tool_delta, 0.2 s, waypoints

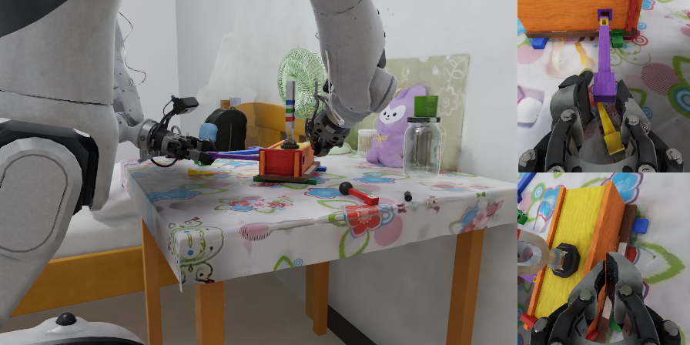R 133 133 945, -24 56 79, 90 42 -3, 0. L -121 159 973, 92 26 -28, -30 1 -96, 23. Camera 207, 0 20 98, 100 0 0

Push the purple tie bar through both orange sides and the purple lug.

R500500500500500500500 L501501504500500500487
